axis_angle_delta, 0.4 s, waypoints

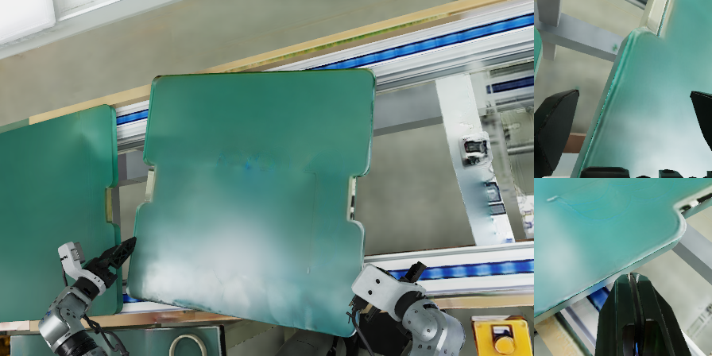R 255 -46 38, 29 70 -65, 92 -39 -1, 0. L 182 461 56, 74 -2 -67, 38 -81 45, 82. Camera 327 -159 833, 6 39 -92, 21 -91 -37

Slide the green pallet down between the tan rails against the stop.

right position: -0.1 1.2 -2.8; rotation: -0.06 -0.06 -1.00 0.1
left position: 0.0 -1.3 -3.6; rotation: -0.40 0.88 0.27 0.3
